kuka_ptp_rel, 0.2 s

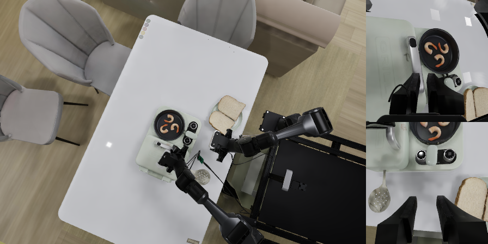R joints 45 95 -75 -16 48 52, 329 -42 160, 43 14 -89, 3 -99 -14, 32. L joints -18 121 -105 -19 45 -4, 501 58 150, 44 -39 -81, -21 -92 33, 10. Camera 465 22 1137, 5 -11 -99, -92 -39 0

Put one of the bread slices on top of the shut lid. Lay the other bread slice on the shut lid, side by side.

R: PTP_REL {A1 -3.57, A2 -6.43, A3 7.34, A4 4.99, A5 -3.12, A6 -5.01}
R: GRIP(32.0)
L: PTP_REL {A1 -2.08, A2 -2.64, A3 4.71, A4 -2.60, A5 -2.69, A6 -0.41}
L: GRIP(9.8)
